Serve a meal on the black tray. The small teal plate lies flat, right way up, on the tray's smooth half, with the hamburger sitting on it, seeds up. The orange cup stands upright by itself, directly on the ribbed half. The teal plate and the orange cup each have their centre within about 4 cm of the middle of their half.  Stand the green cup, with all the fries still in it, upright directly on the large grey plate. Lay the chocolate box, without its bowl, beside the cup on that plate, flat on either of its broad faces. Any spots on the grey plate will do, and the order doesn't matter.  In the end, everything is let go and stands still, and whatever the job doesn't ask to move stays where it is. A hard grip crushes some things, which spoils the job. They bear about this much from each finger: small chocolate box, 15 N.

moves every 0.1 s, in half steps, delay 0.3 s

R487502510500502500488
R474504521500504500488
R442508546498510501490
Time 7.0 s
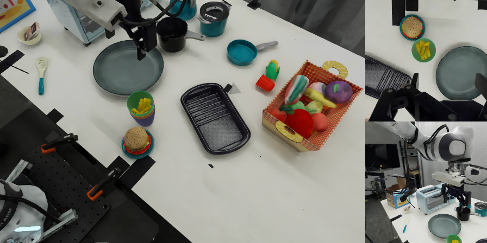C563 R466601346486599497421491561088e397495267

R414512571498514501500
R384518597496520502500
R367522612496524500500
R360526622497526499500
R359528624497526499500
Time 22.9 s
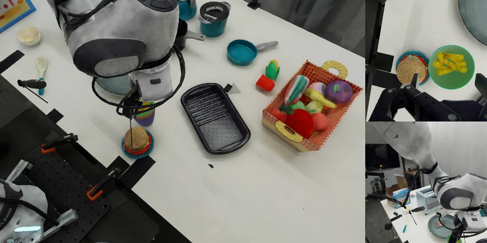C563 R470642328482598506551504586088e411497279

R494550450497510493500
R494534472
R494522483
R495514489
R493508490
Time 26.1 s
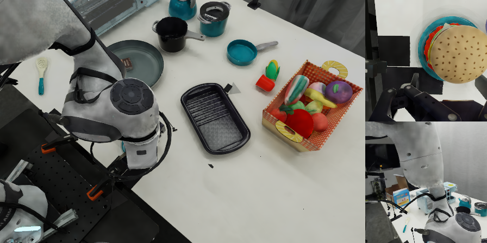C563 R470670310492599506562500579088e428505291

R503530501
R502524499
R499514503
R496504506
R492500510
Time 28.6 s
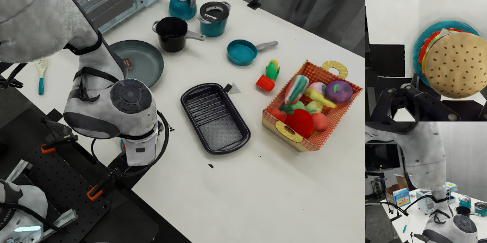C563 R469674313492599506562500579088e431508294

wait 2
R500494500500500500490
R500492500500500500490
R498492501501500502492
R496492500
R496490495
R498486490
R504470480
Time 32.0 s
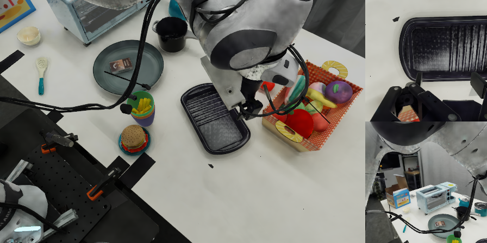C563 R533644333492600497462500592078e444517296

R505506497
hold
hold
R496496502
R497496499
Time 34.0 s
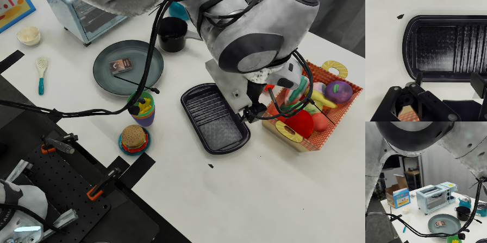C563 R534646332490599495459501591078e446519296

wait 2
R501486502
R501472502
R493450499500506500500
R484434494500510500500
R443440482500532500510
R407452470500552500510
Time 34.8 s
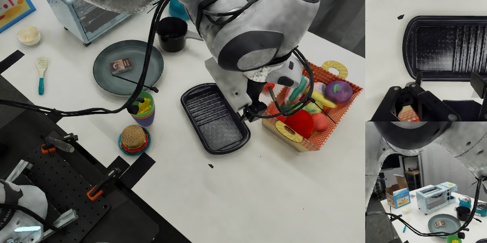C563 R534644332491599495459500591078e444518296

R363476460499572503508
R339492455500586500500
R327504454503594497500
R321508455505598496500
R318512454506598495500
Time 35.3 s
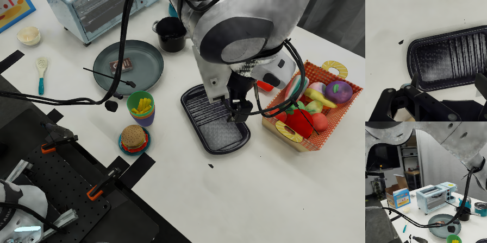C563 R519636327488599496490503599088e433508290

R320516453506598495500
R330530457506590495500
R342546458506580495500
R376556469506560495500
R407562479506542495500
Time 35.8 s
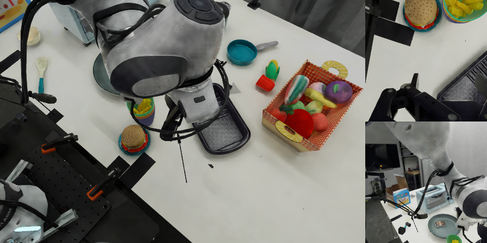C563 R487641317489599501547505588088e416498279

R445552490506526495500
R473540499505516496500
R496524506503510497500
R510514508503506497500
R518508510501504497500
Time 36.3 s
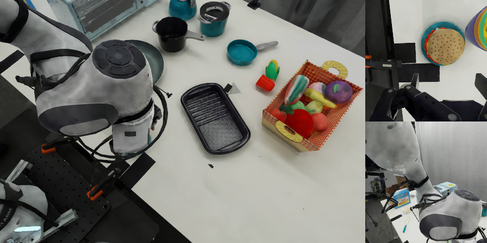C563 R466651311490599506568502574088e408496273

R518508510
R518508510
R518508510
R517508508
R514506507
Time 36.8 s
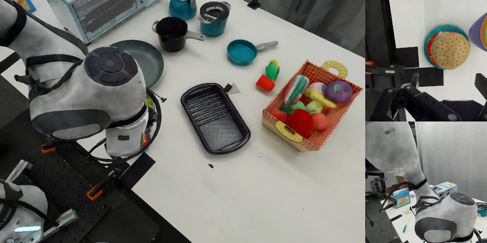C563 R466652311491599506569502573088e409496274

R512504503
R510502502
R506500499
hold
R499498498
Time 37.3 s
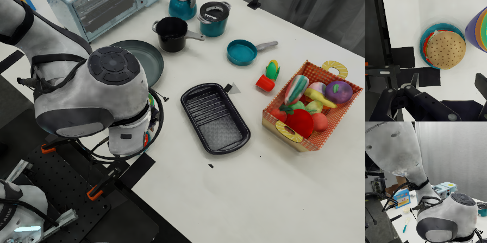C563 R467653313492599506570501572088e410496276

R498496496
R497496497
R497496499
R497496499
R496496500
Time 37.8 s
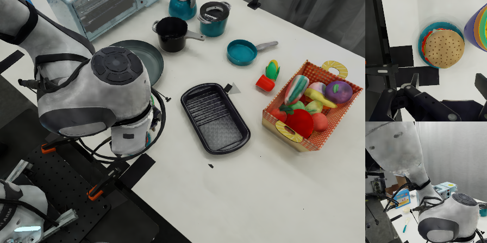C563 R468653313492599506569501572088e411497276

R497496499
R497496499
R497496499
R497496499
R496498500
R495498498
R495500498
R495500498
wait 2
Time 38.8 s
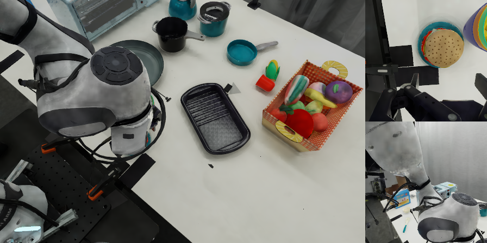C563 R468653313492599507570501572088e410497276

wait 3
R500514500
R500528500
R501560502
R505588502
R507600501
R512602501495500498500
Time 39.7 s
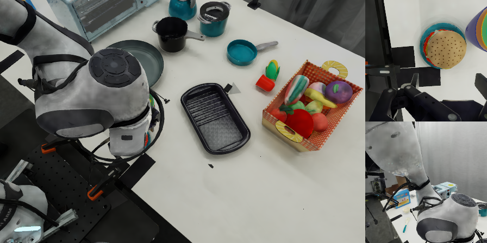C563 R467654312491599508569501572088e412497278

R517584503494500496500
R522566501495500498500
R522546501
R524530500
R522520501
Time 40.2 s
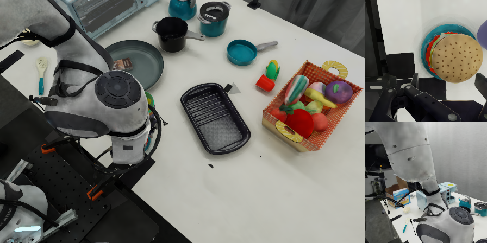C563 R465667313491599508569501572088e421502288

R518516501
R516514501
R515514500
R513528500
R508540498
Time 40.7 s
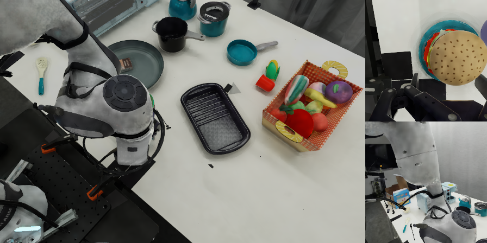C563 R466669313490599508569501572088e425504291

R504536500
R504526498
R502512504
R499502507
R494498511
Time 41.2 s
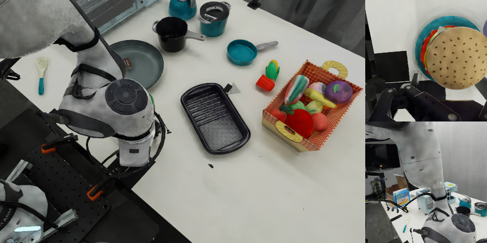C563 R467673313491599507570501572088e429507294

R492496512
R492496510
R491498509
R494498505
R495498503
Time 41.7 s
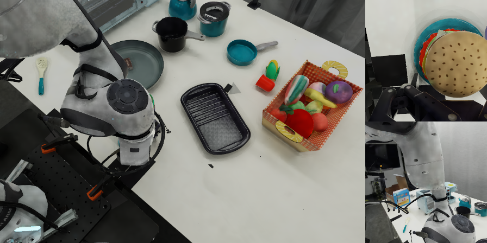C563 R466674314491599507569501572088e430508295

R496498502
R497498499
R497498499
R497498499
R496498500
R496498500
R496498500
R497498499
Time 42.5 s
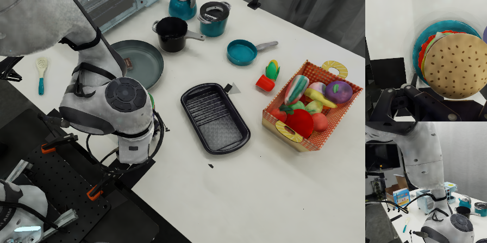C563 R466674315491599507569501572088e430508295

hold
hold
R501498497
R501498497
hold
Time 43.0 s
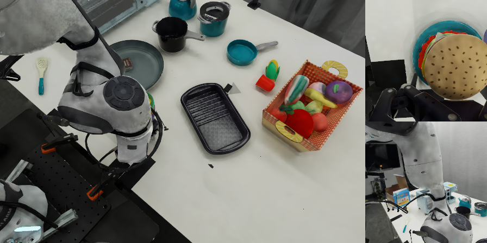C563 R465674315492599507570501572088e429508296

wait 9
R498494501
R496492502
R496490502500500500490
R495488503500500500490
R495488503500500500492
R496488500501500502493
R497486497501500502493
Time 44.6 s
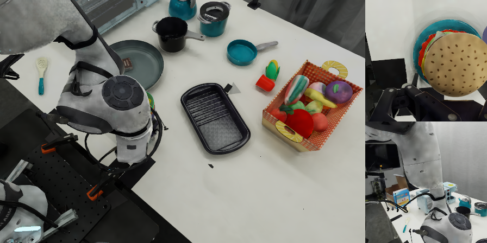C563 R466673315493599507570500572086e428507295

R499482494
R500474485
R499468478
R508458470
R515452466
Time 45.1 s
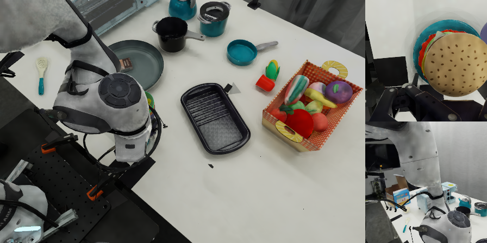C563 R466671314494600506570500572086e426505293

R511462475
R503474488
R495486498
R492496502
R492500502
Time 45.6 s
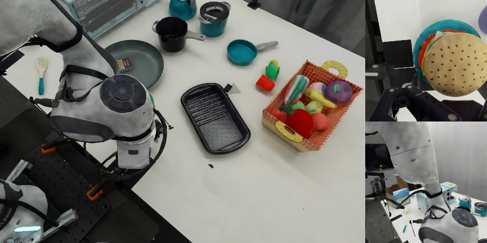C563 R470664309494600507570499572086e422502288

R494500501
hold
hold
hold
hold
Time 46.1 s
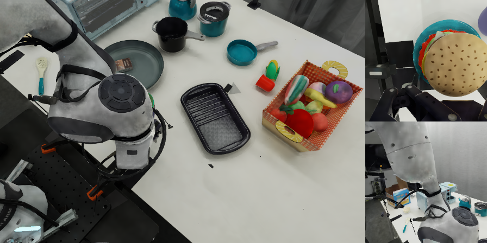C563 R468664309492599507570500572086e420501286

hold
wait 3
R508498498
R516494497
R539482493
R558474491
